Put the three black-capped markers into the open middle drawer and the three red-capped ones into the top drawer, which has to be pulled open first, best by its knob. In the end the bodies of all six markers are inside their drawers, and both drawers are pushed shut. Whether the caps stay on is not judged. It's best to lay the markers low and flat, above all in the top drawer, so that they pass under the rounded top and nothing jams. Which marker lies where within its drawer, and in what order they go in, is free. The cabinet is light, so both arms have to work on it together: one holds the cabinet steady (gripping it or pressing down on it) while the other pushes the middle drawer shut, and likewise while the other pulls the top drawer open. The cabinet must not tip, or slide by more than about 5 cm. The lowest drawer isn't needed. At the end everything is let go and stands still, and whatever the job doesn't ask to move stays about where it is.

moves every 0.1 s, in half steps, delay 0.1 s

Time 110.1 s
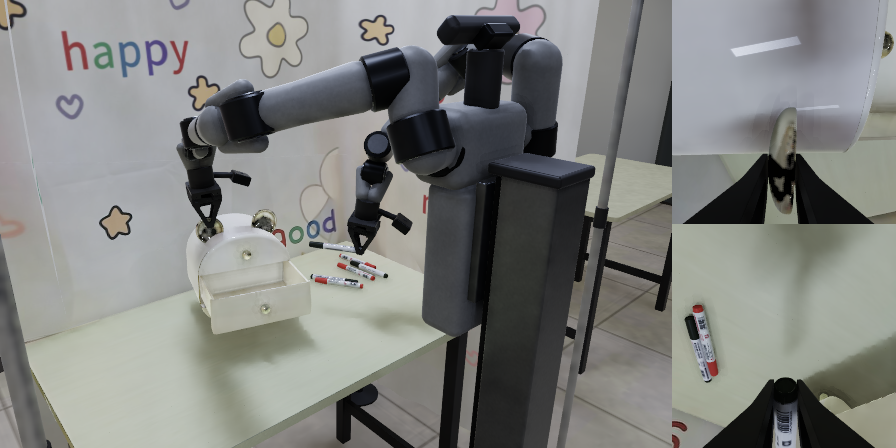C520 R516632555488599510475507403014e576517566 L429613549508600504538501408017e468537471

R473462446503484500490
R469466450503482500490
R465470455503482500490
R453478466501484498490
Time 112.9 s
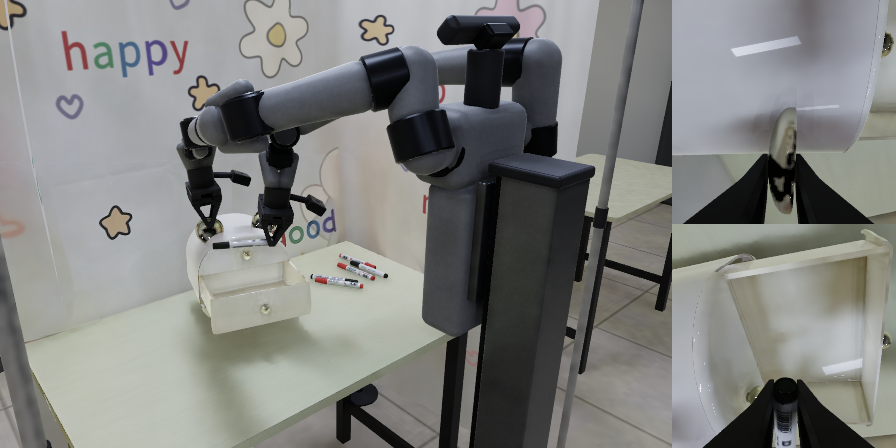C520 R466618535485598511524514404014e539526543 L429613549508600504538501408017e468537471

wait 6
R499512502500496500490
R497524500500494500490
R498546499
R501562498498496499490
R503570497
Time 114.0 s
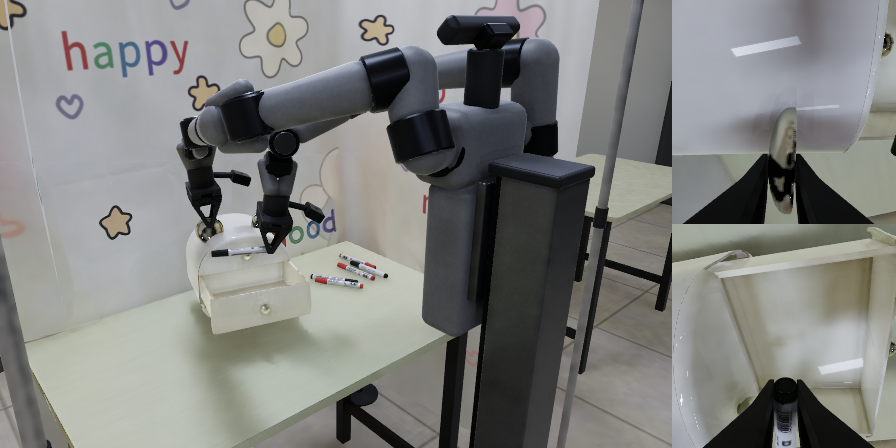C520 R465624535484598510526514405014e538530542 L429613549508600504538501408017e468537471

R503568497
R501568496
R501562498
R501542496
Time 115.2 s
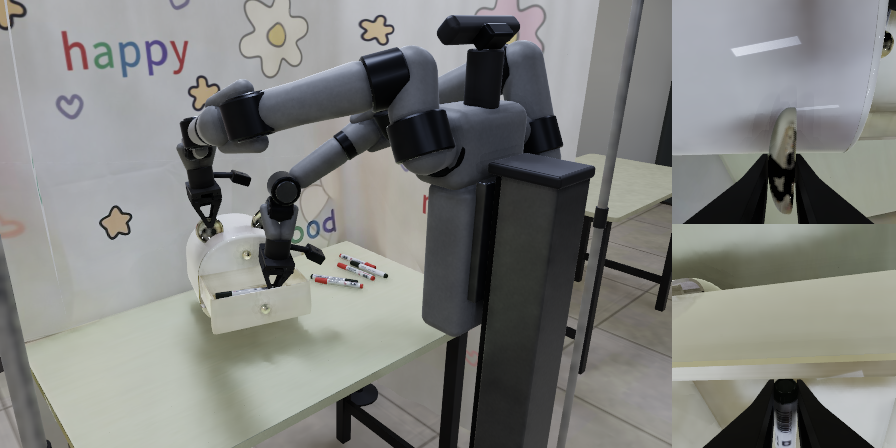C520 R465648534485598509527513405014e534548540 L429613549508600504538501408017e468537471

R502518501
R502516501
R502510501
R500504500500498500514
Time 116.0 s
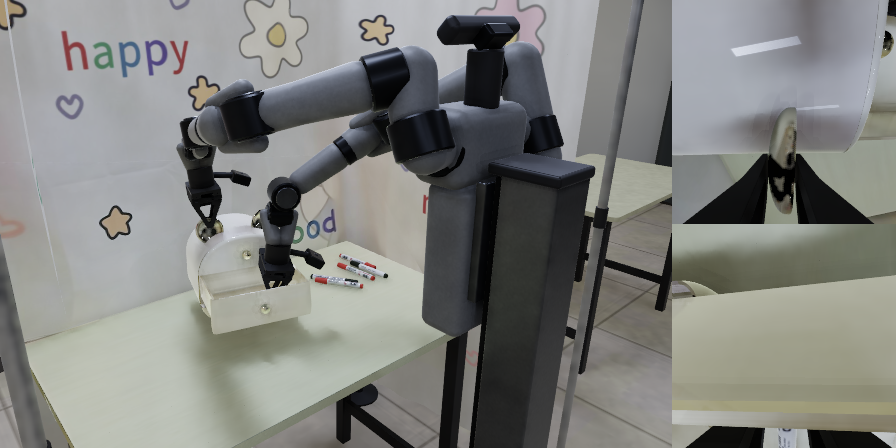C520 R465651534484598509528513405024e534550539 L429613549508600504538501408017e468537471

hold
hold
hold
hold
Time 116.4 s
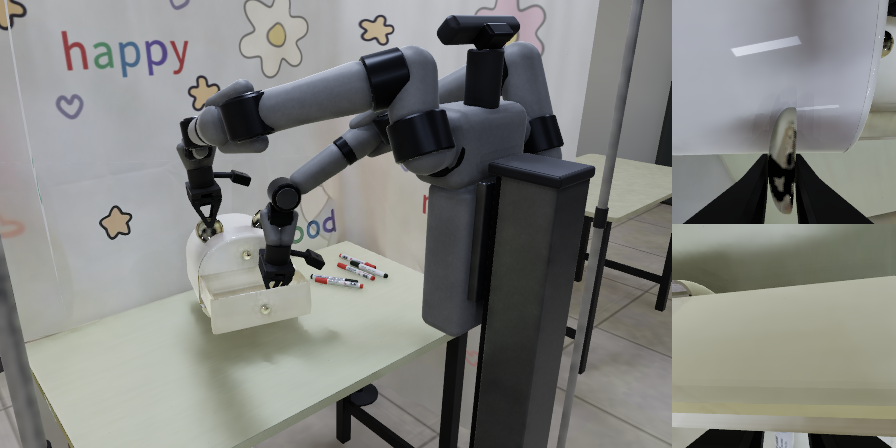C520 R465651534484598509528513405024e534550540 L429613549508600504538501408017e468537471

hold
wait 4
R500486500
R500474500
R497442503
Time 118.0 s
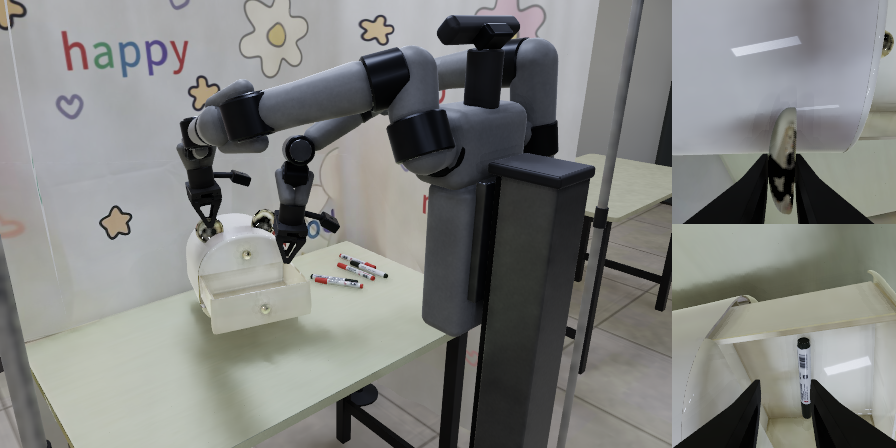C520 R474629540484598509517512402031e544529550 L429613549508600504538501408017e468537471

R555488552500520503500e546462526
R550496553499520502500e542470522
R544502556499518502500
R537514555499518504500
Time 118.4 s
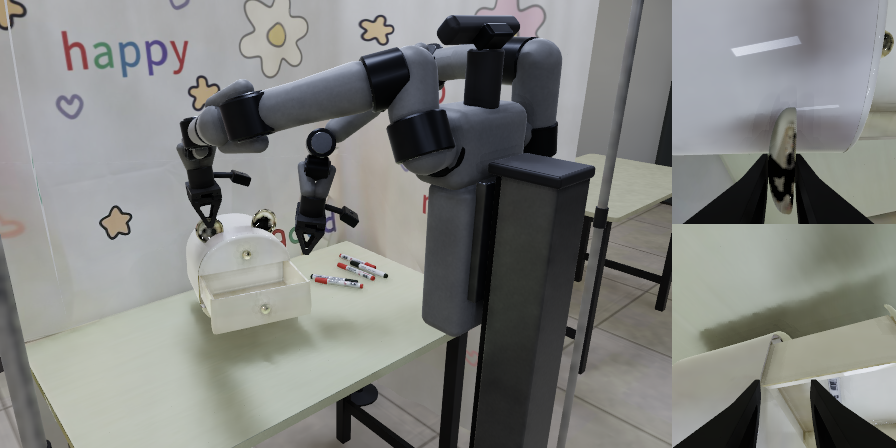C520 R485628550484598511504511401031e553524557 L428613549508600504538501408017e468537471

R541524553499520502500
R539526554499520502500
R540528549496520502500
R541530550496520502500
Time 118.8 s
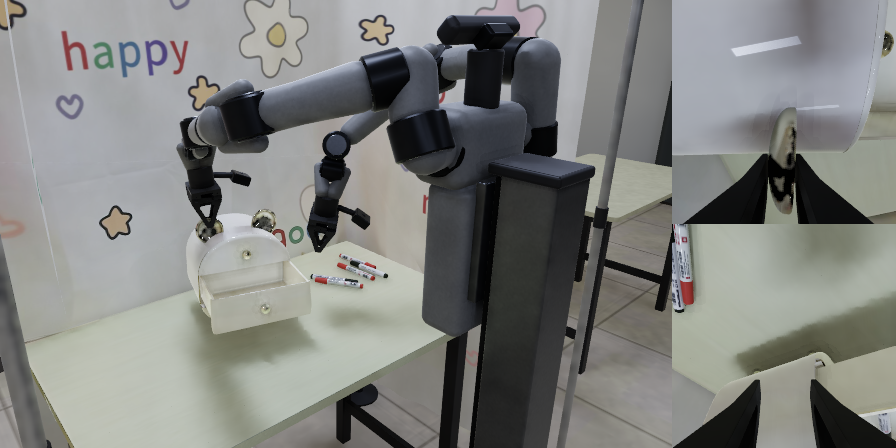C520 R492632561484598513490511401031e560524562 L428613549508600504538501408017e468537471

R540528552496520502500
R540528552496518502500
R540528552496518502500
R539530554497520503500e519510511
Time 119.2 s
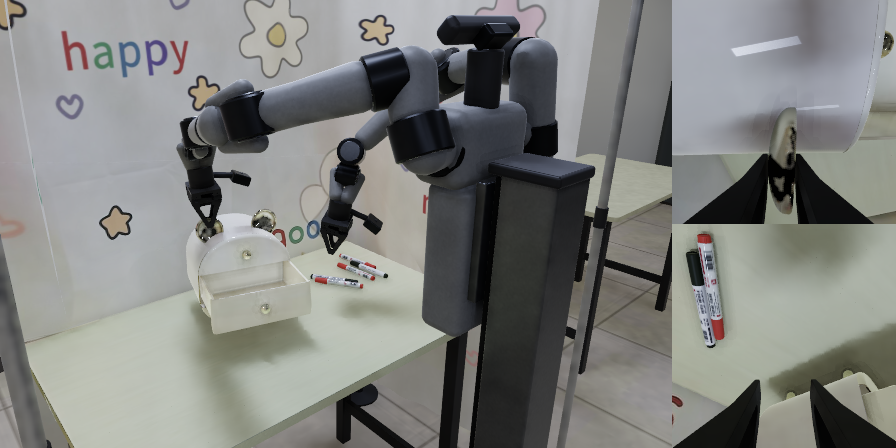C520 R501638571484598513477509403031e565527566 L428613549508600504538501408017e468537471

R539530556497520503500e518510510
R537526552496520502500
R534524552497520503500
R540528552497520503500
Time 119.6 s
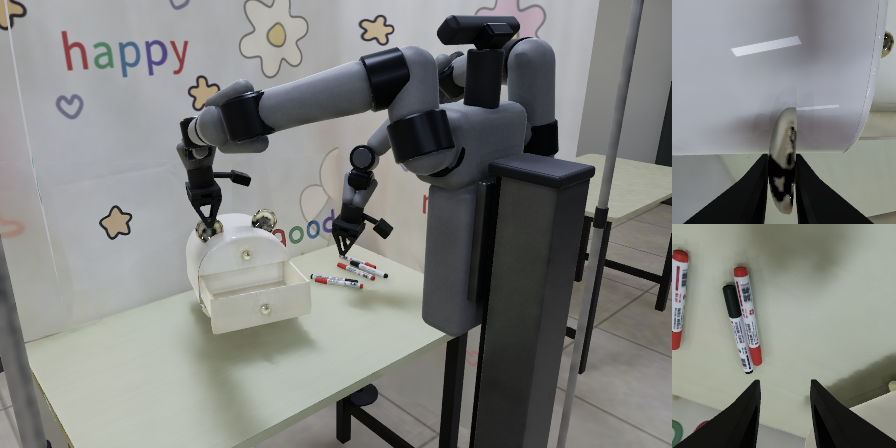C520 R508643582484598514464507407031e570529569 L428613549508600504538501408017e468537471

R541532553496520502500
R540530555496520502500
R539530554496520502500
R540530552496518502500
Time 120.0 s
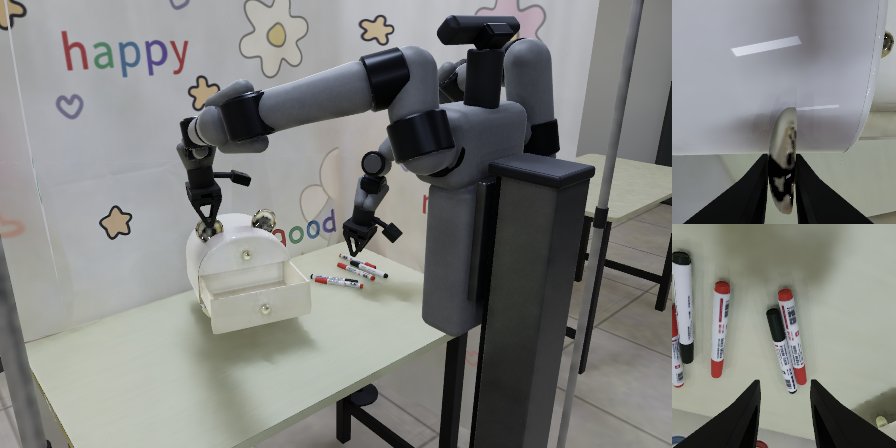C520 R516649593485598514452505412031e574533571 L428613549508600504538501408017e468537471

R540530552497520503500
R535526548497518503500
R530524541497516503500
R521516531497512503500
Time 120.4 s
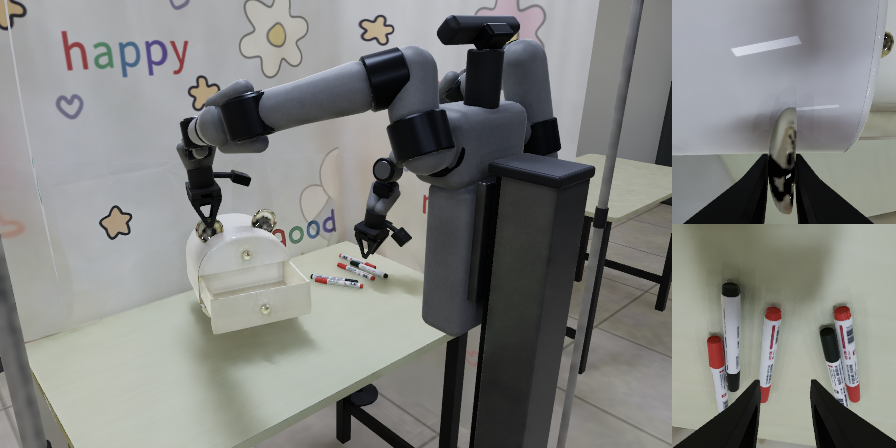C520 R525655603486598515441504419031e577538573 L428613549508600504538501408017e468537471

R512512523496510505500
R508510522497510503500
R509508521499508502500
R507506516497506503500
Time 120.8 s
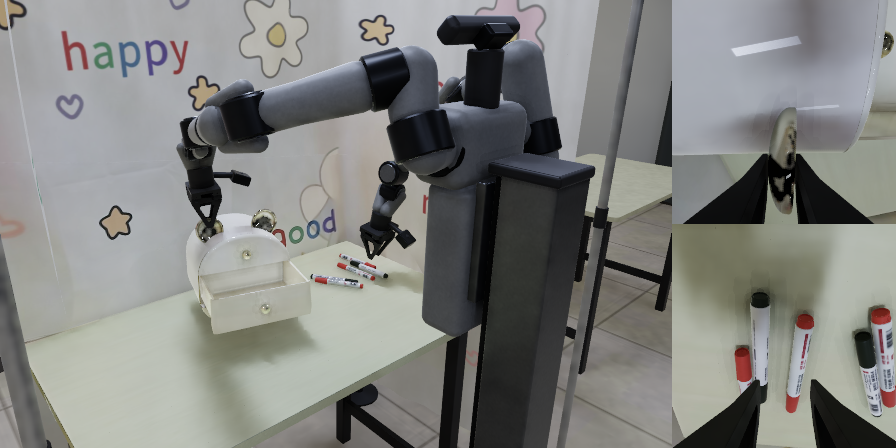C520 R529658609486598515436503423031e578541574 L428613549508600504538501408017e468537471

R502506513497506503500
R504504511
R504504508
R502504510499504502500
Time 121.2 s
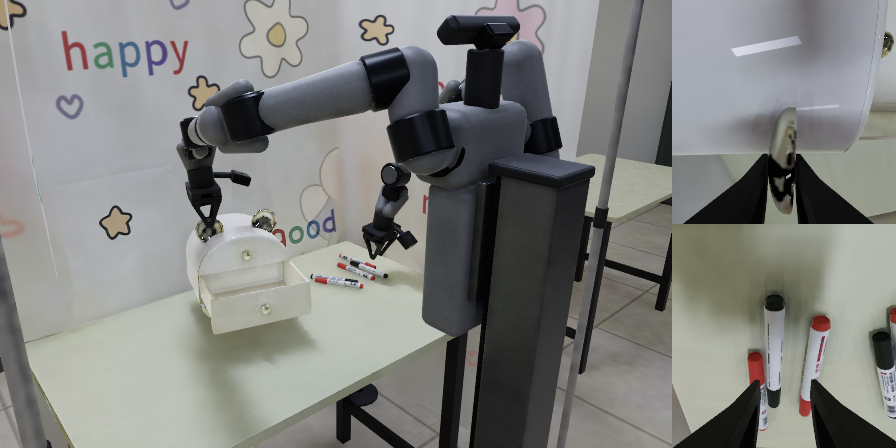C520 R530659611486598515433502425031e578543574 L428613549508600504538501408017e468537471

R505504512499506502500
R502502507
R499500504
R496498502
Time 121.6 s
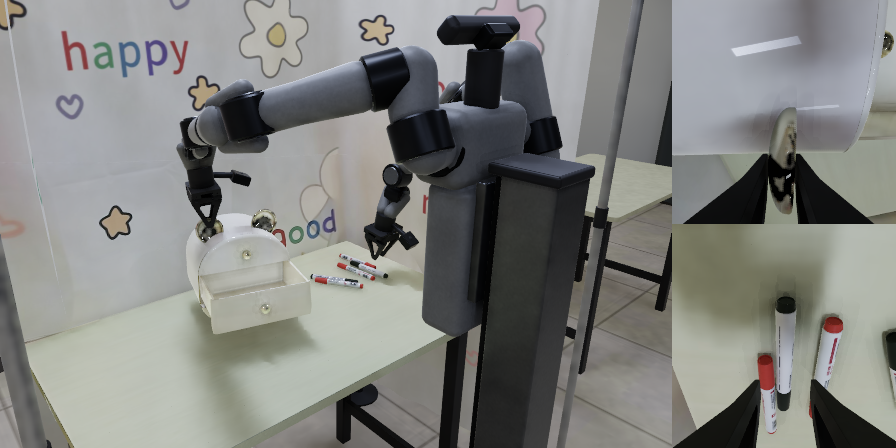C520 R532660613486598516432502427031e579544574 L428613549508600504538501408017e468537471

R494498500
R494498500
R496498499
hold
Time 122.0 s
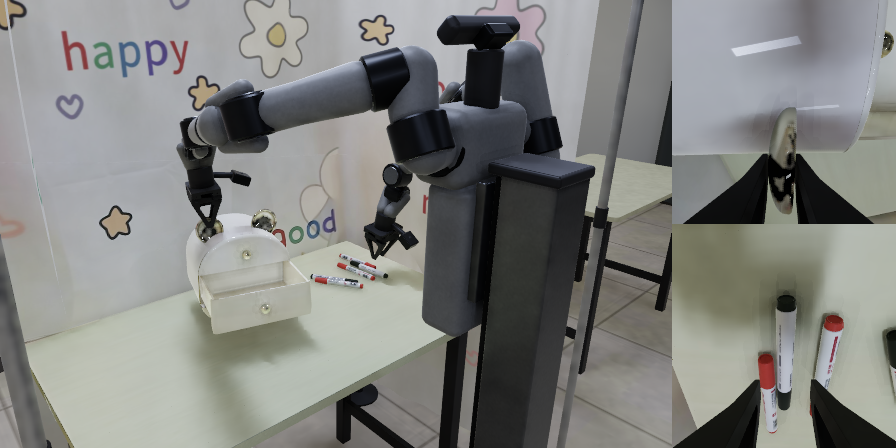C520 R532660613486598515432502427031e579544574 L428613549508600504538501408017e468537471

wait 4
R497508503
R495514506
R495530506500502500500
R489536501
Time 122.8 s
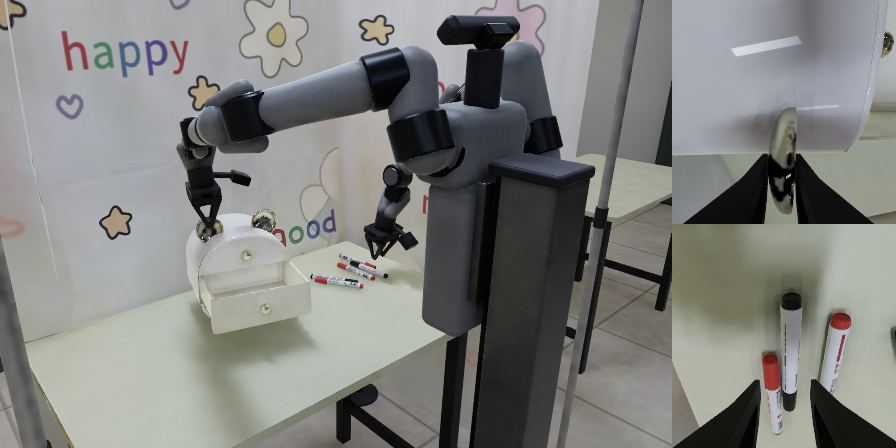C520 R532661615486598515430501429031e578546574 L428613549508600504538501408017e468537471

R490534499
R496528499500500500500
R496522499
R496518499
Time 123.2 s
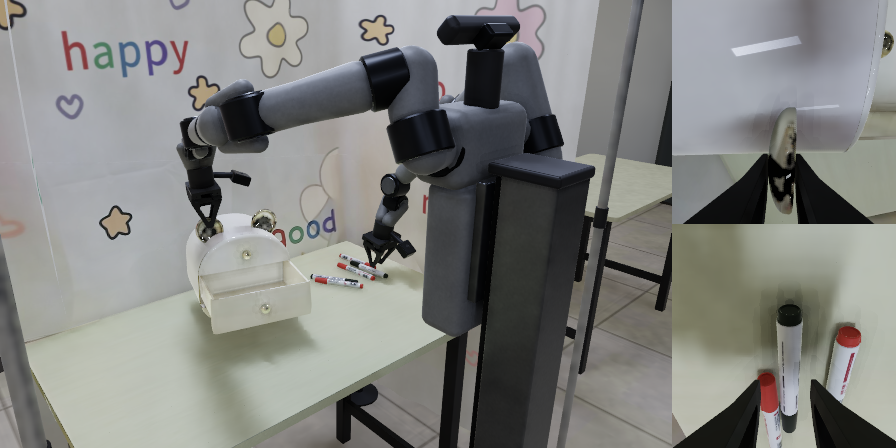C520 R531667615486598515429500429031e575552574 L428613549508600504538501408017e468537471

R494516500
R494514500
R496510499
R493510499
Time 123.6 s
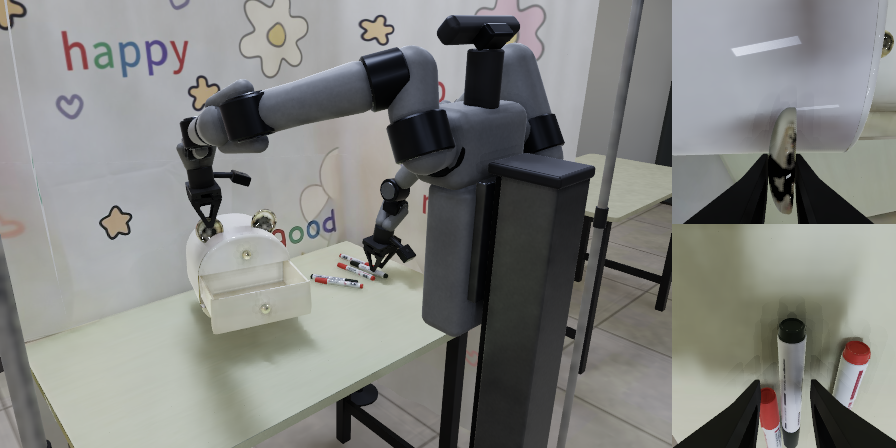C520 R531671615486598514429500429031e574555573 L428613549508600504538501408017e468537471

R493512502
R494508500502500501476
R496504499500500500476
R494500500502500501489
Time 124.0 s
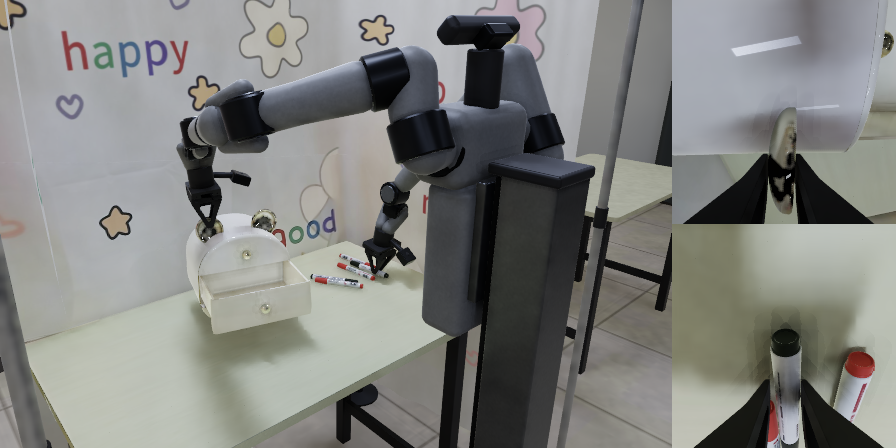C520 R531672615486598514429500429017e574556573 L428613549508600504538501408017e468537471

R496500502502500501495
R496500502502500501494
R497500500500500500494
hold
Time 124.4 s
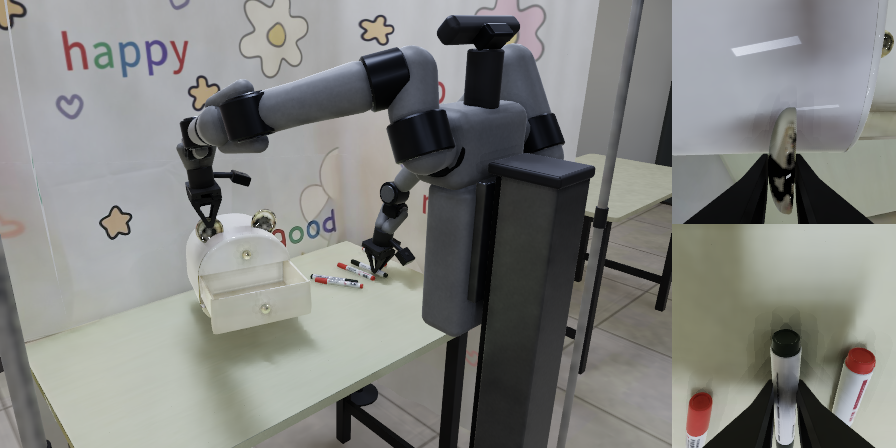C520 R531672615486598515429500430014e573556573 L428613549508600504538501408017e468537471

hold
hold
hold
hold
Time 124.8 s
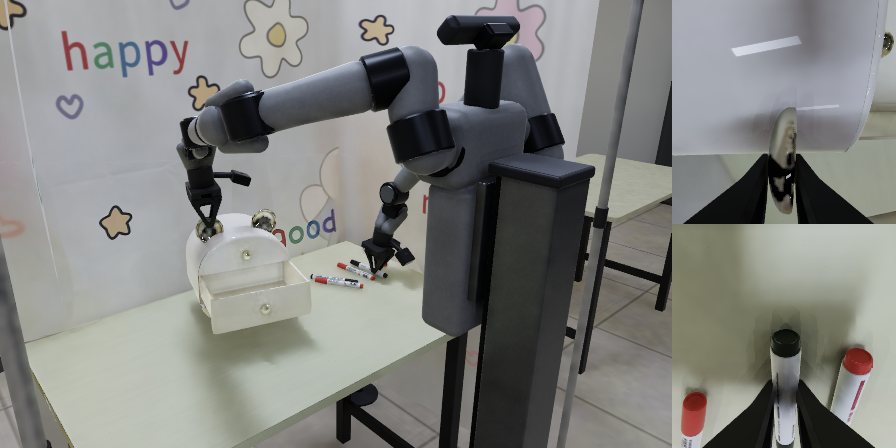C520 R530672615485598515429500429014e573556573 L428613549508600504538501408017e468537471

hold
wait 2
R500490500
R500480500
R498460493500496500490
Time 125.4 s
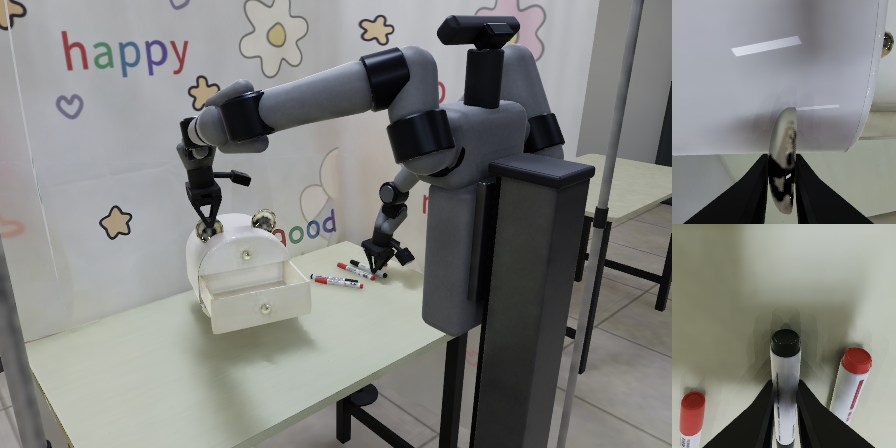C520 R530672614485598514429499429014e574555573 L428613549508600504538501408017e468537471

R502444494503496500490
R500446482504492498490
R495454469504490498490
R487462453501486498490
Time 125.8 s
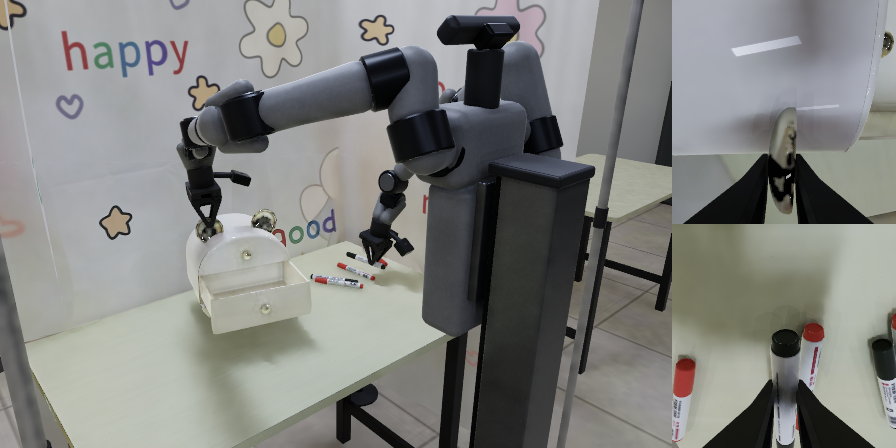C520 R527663609484598513433499425014e576547574 L428613549508600504538501408017e468537471

R486464449500486500490
R487464453503486500490
R489464454503486500490
R489464451503486500490
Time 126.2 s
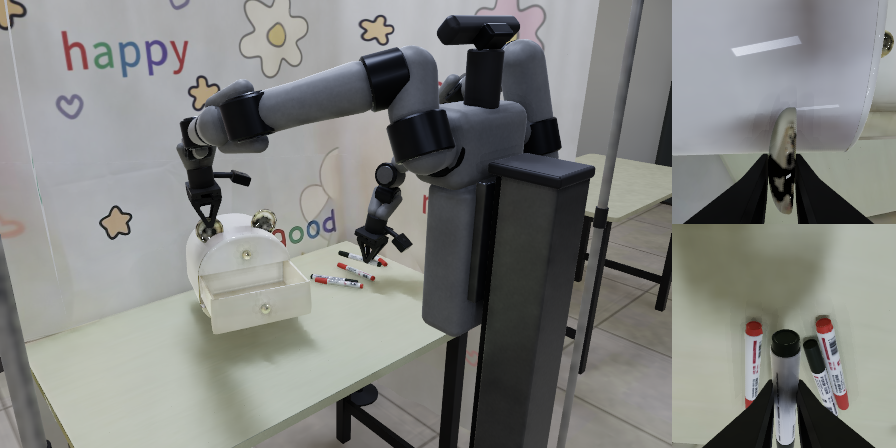C520 R523656597483598511442499418014e578539573 L428613549508600504538501408017e468537471

R487466450503486500490
R487466450501486498490
R487466450501486498490
R486466449503484500490
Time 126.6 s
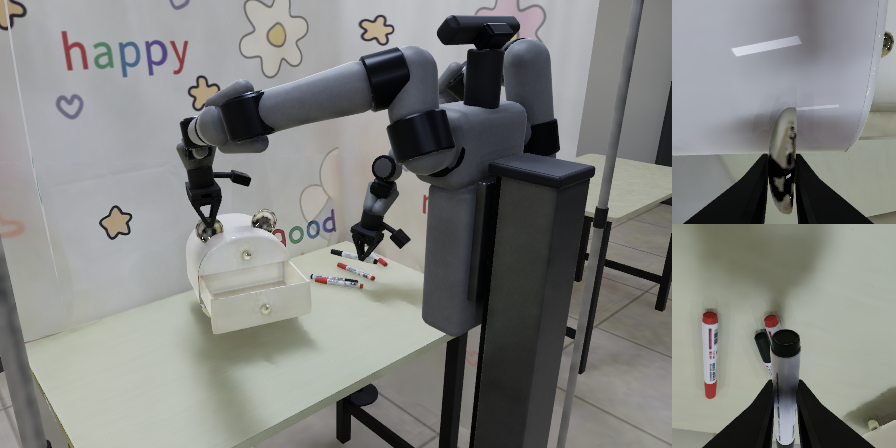C520 R519649586481598509452499413014e578532572 L428613549508600504538501408017e468537471

R487468444501484498490
R485468443501484498490
R482468443501484498490
R484468442501484498490
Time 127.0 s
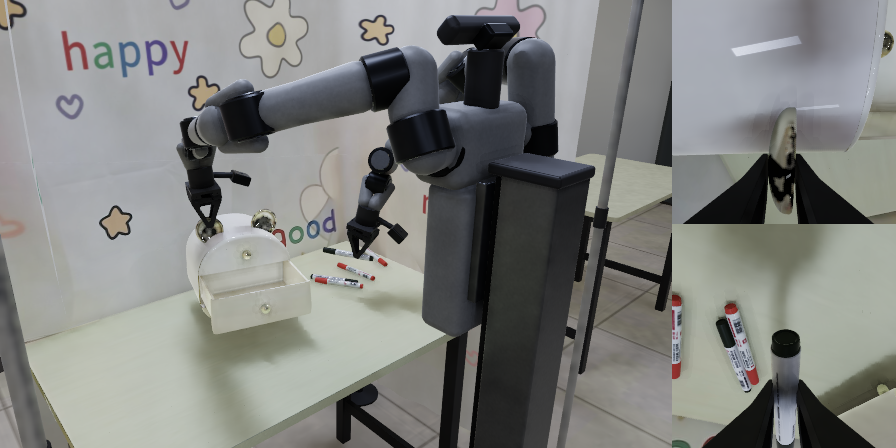C520 R515643575480598508462500408014e577526570 L428613549508600504538501408017e468537471

R484468442500484500490
R484466442500484500490
R481466442501484498490
R477464441503482500490
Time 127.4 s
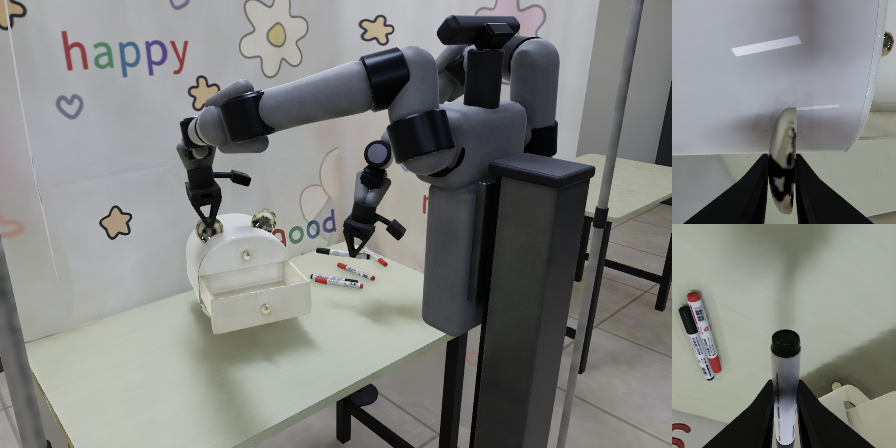C520 R512637563480598505472500404014e575521568 L428613549508600504538501408017e468537471

R478464439502482501490
R481466442500484500490
R482466443500484500490
R476472445500484500490
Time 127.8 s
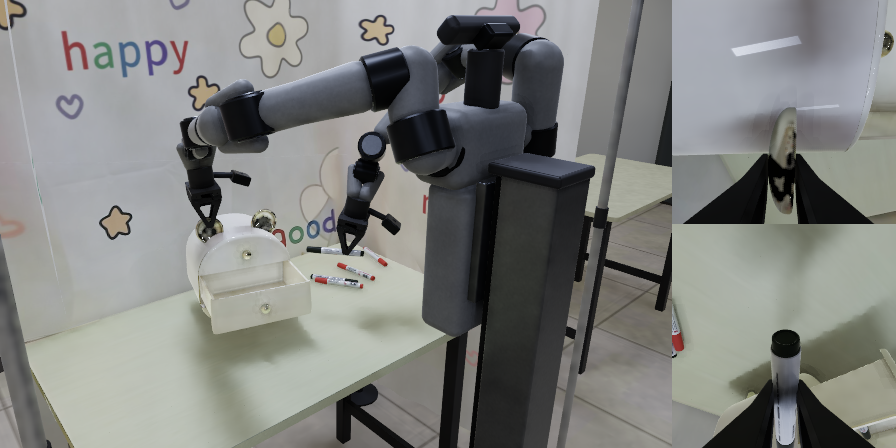C520 R507630551479598503484499401014e572517564 L428613549508600504538501408017e468537471

R470476446501484498490
R457488458501484498490
R447496466503484500490
R438504474502484501490
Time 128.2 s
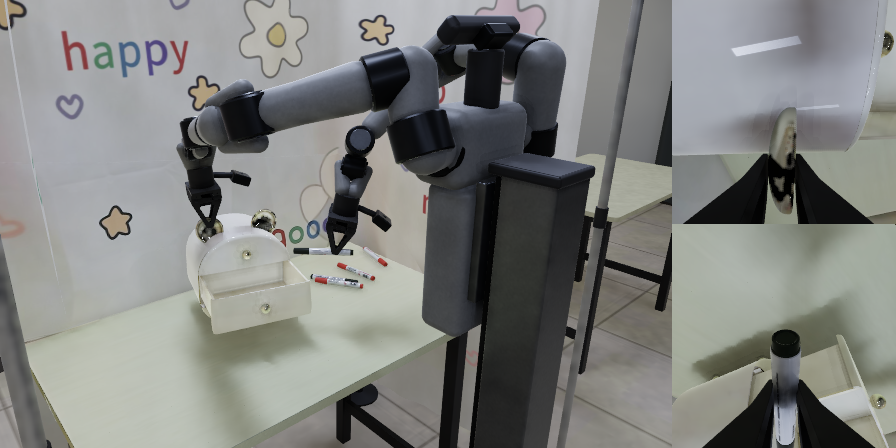C520 R500626541479598501495500400014e565516561 L428613549508600504538501408017e468537471

R442508467498482499490
R438508468498482499490
R438508468500482500490
R439508467500482500490
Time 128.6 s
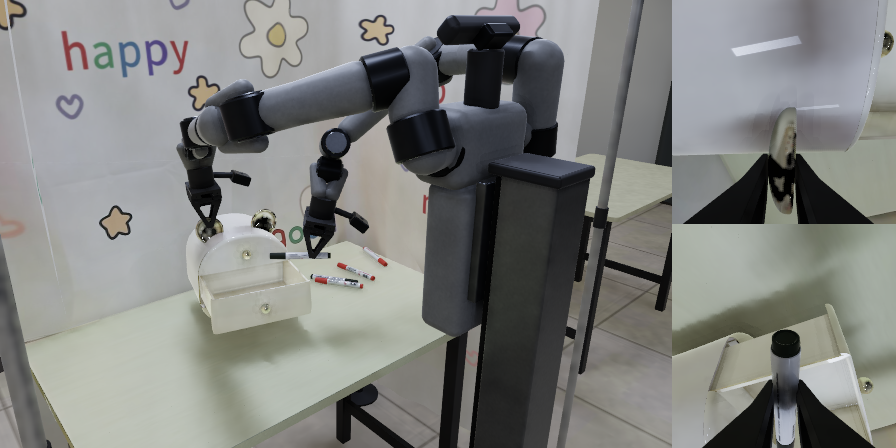C520 R487627536479598499506500400014e555521557 L428613549508600504538501408017e468537471

R439508467500482500490
R439508470500484500490e450524457
R449508470500486500490e455520460
R464506477500488500490
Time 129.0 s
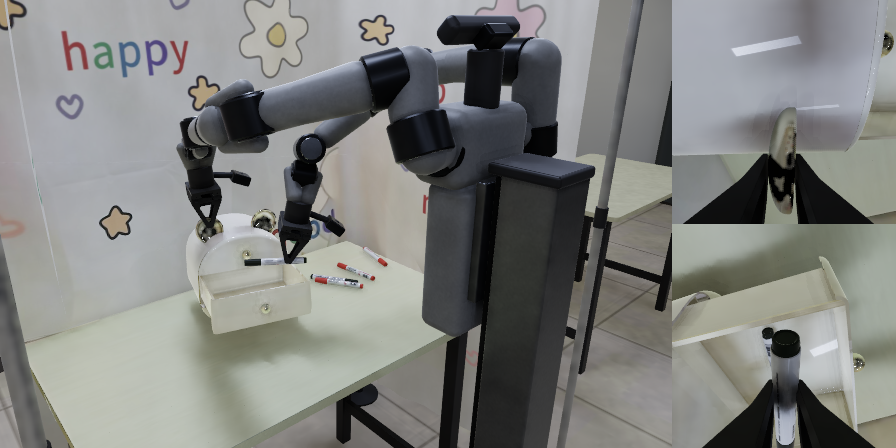C520 R473628531479598496517500401014e545526551 L428613549508600504538501408017e468537471

R474508484500490497490
R475506489501492498490
R476502485500492500490
R482502485499494502490
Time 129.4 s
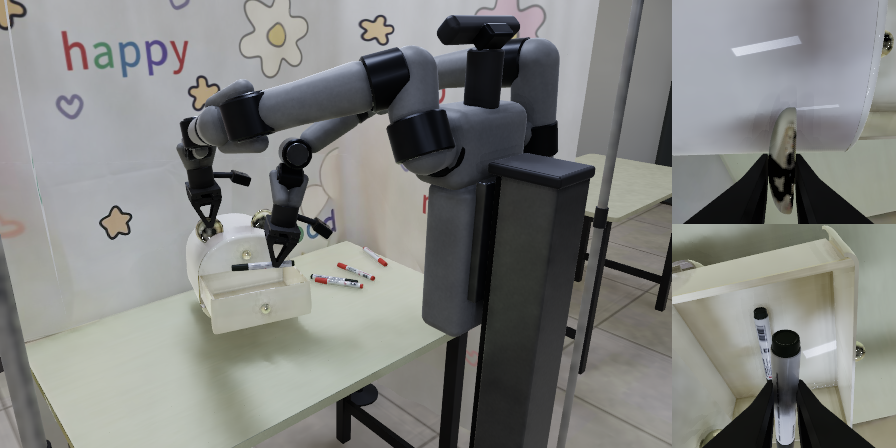C520 R468629528480598495523500403014e540530546 L428613549508600504538501408017e468537471

R485502493500496500490
R490502497
R490502494500496500490
R488502492
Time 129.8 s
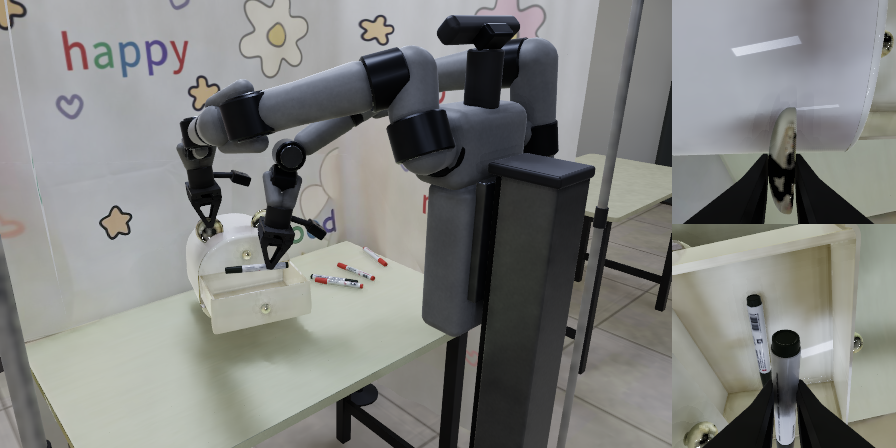C520 R465629527480598495525500403014e538532543 L428613549508600504538501408017e468537471

R487502494500496500490
R491500495
R497500495
hold
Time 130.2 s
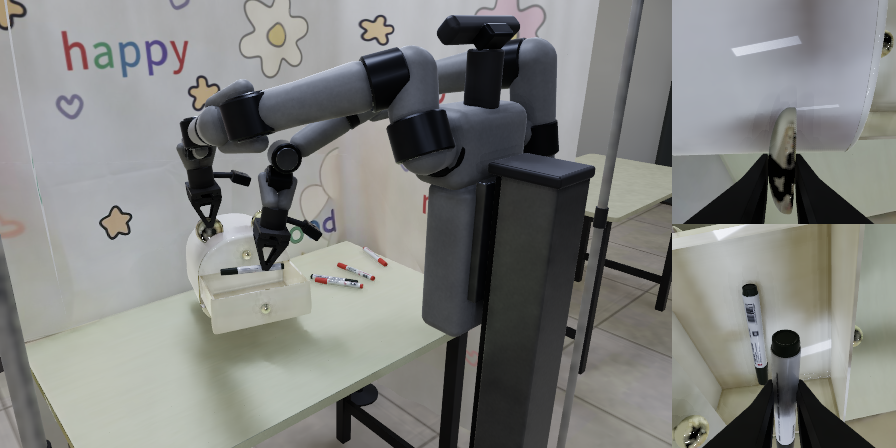C520 R463629525480598494527500404014e537533541 L428613549508600504538501408017e468537471

hold
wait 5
R500510503
R502520504
R503540503
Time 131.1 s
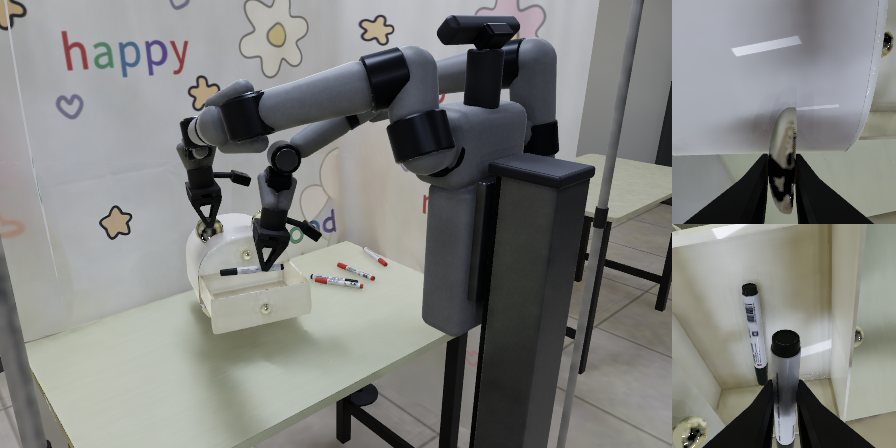C520 R462630526480598494527500404014e536534541 L428613549508600504538501408017e468537471

R504554501
R504562498
R502556494
R502538494
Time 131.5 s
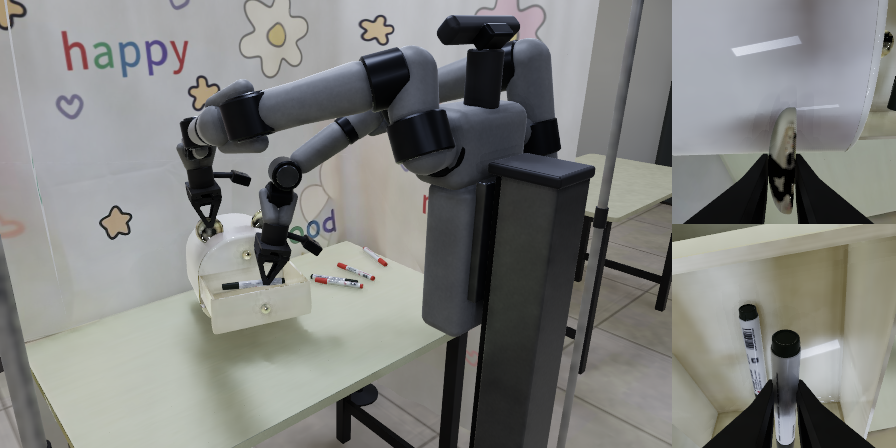C520 R463640526480598494527500404014e535540541 L428613549508600504538501408017e468537471

R501530496
R500528500
R503528500
R503524497
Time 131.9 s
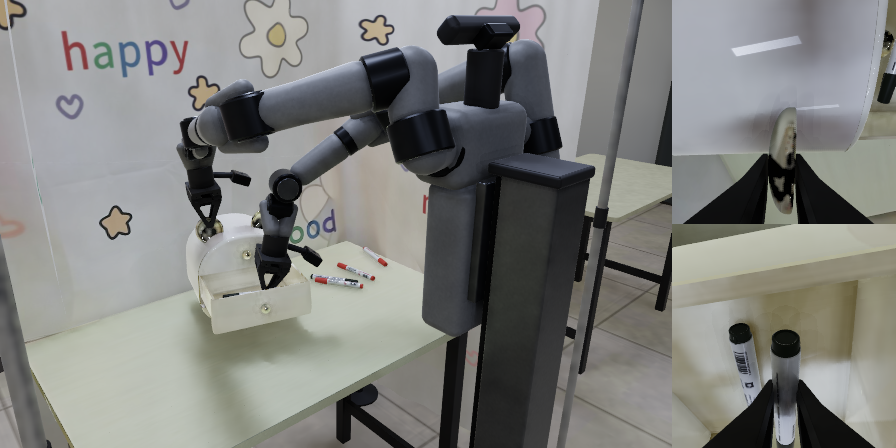C520 R463646526480598494527500404014e534545540 L428613549507600504538501408017e468537471

R500520497
R501514498
R500514500e502516507
R499514502e502520507
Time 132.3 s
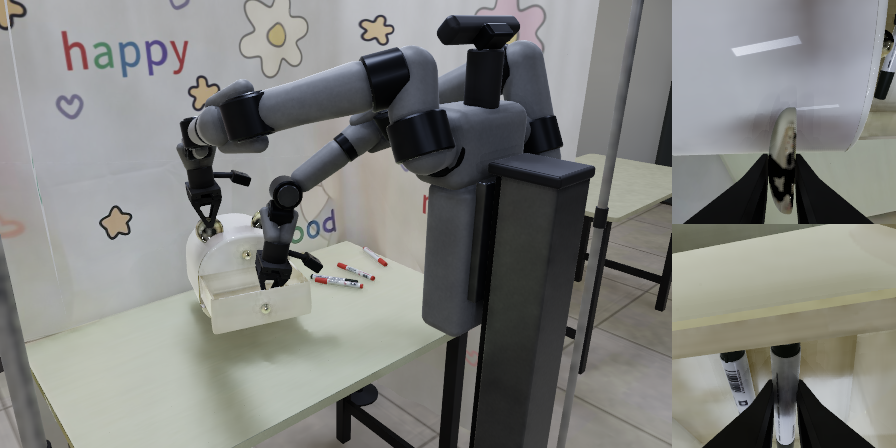C520 R463649526480598494528500404014e534548540 L428613549507600504538501408017e468537471

R503518500
R506516508
R504508508503500500514
R500502506503498500511
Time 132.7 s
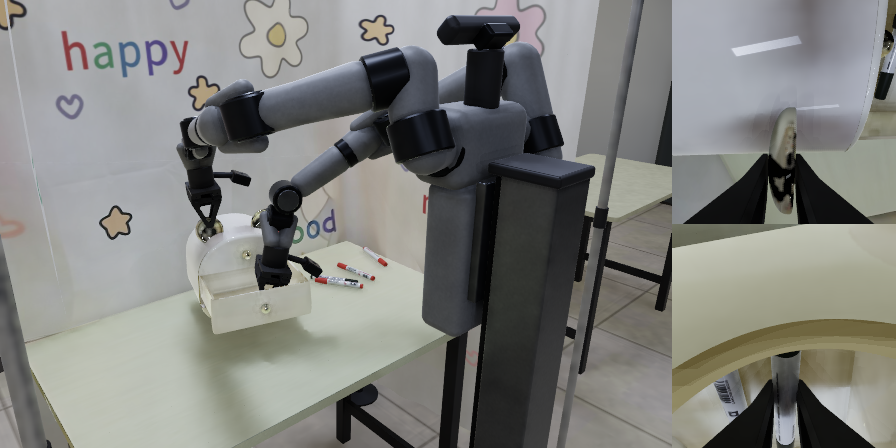C520 R463651524480598493528498404015e534551540 L428613549507600504538501408017e468537471

R500502506503500500509
R503502505
R503502500
hold
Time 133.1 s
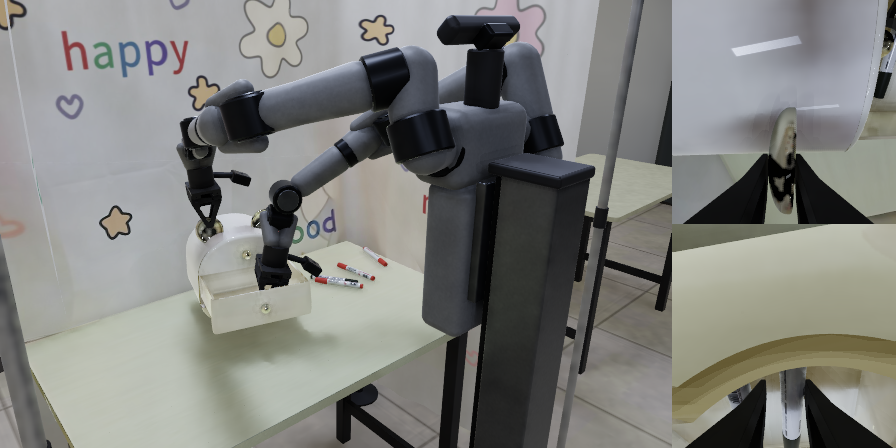C520 R463651526480598494528500404024e534551540 L428613549507600504538501408017e468537471

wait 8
R500488500
R500474500
R498444499
R496420505
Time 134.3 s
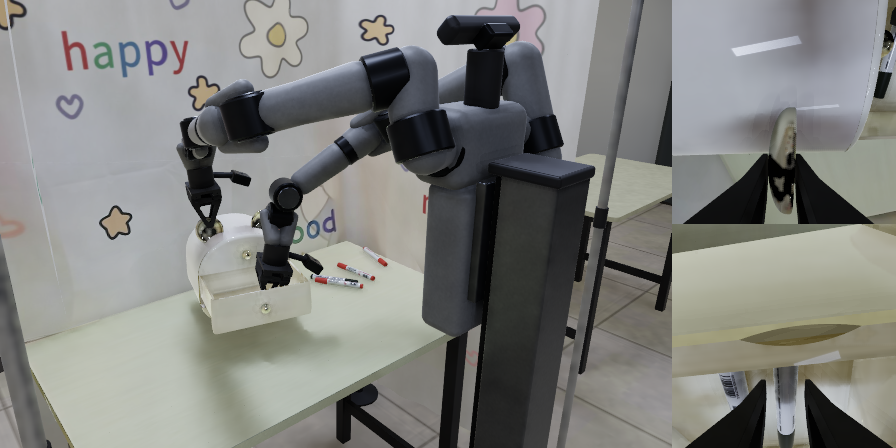C520 R464648525481598494529500404024e535548541 L428613549507600504538501408017e468537471

R498412514
R504418519500502503500
R520442532499508504507
R529462546499512504507
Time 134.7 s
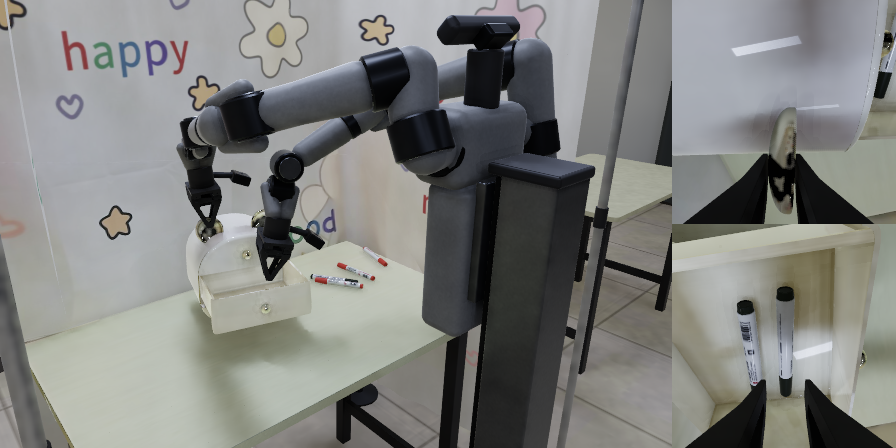C520 R465633526480598494529500404025e538537545 L428613549507600504538501408017e468537471

R536478557499514504500
R540484558500514506500
R543488557500512506500
R548490558500512503500e543464526
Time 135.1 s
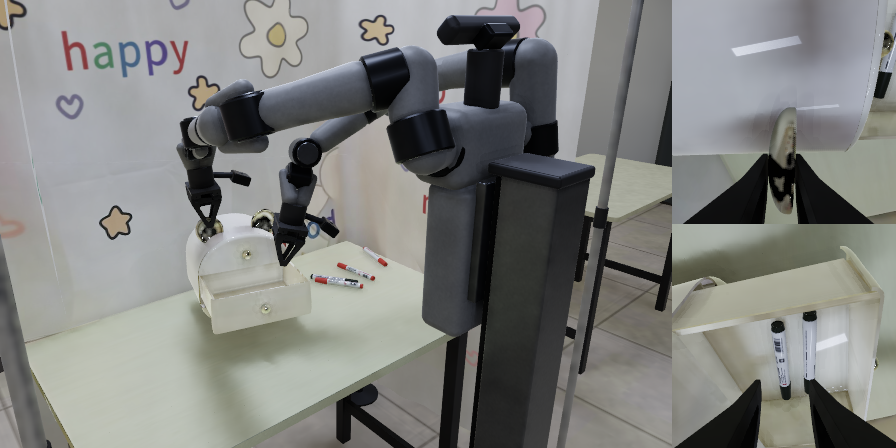C520 R473629535477597495521500402030e546530553 L428613549507600504538501408017e468537471

R545488559499514504500e544464522
R541486553500514506500
R543488552499514504500
R546494554499514504500
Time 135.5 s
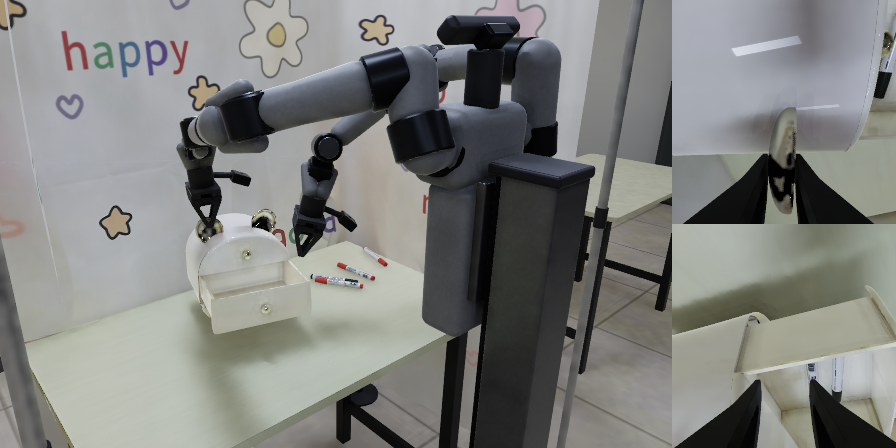C520 R482628546475597498513501401030e555524559 L428613549507600504538501408017e468537471

R541504553499514504500
R541514550499512504500
R538524545500512506500
R539532544499512504500
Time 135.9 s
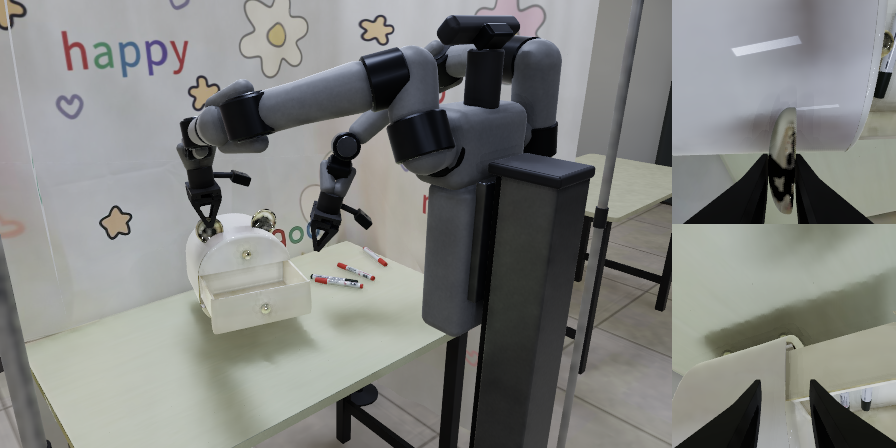C520 R491630557472596500503501400030e563522563 L428613549507600504538501408017e468537471

R542538543499512504500
R540536542499512504500
R540536542499512504500e522512514
R538534542499512504500e522514514
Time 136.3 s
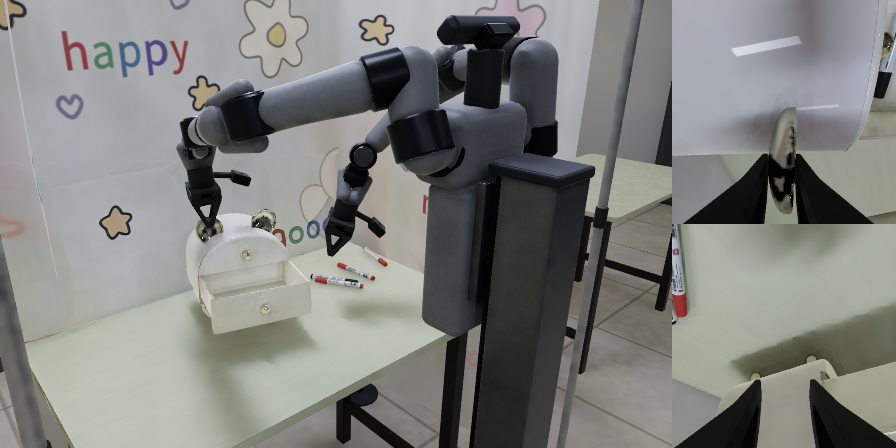C520 R500637566470595503495502400030e569525567 L428613549507600504538501408017e468537471

R539534544499512504500
R537534547500512506500
R542536546499512504500
R541536545499512504500
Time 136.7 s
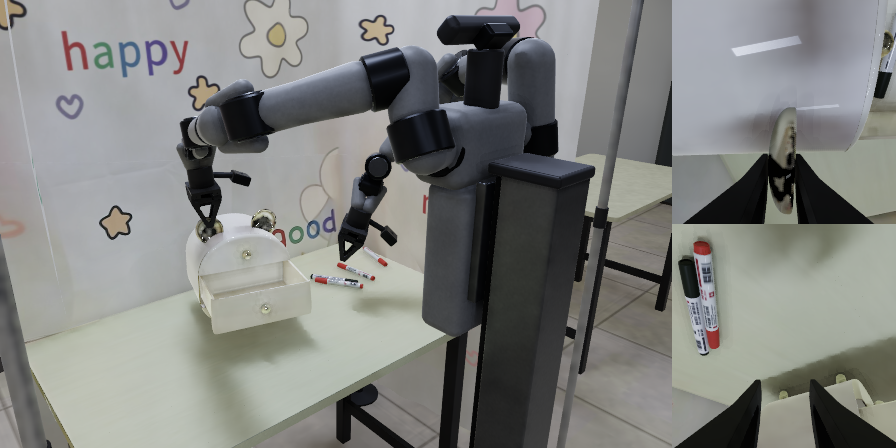C520 R508644574468595506487502401030e574529570 L428613549507600504538501408017e468537471

R539536546499512504500
R542536546499512504500
R540534542499512504500
R536530538499510504500e532530514
